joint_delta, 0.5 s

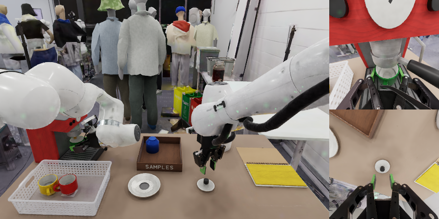R joints 0 -11 28 -139 6 129 -6, 414 -197 89, 0 0 -100, 50 -87 0, 45. L joints -32 25 8 -114 69 103 -138, 599 388 67, 28 89 -36, 95 -30 1, 66. Camera -240 -25 624, 92 0 -40, 1 -100 1

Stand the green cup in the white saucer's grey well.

R500500500500500500500499 L466522477540464451502460
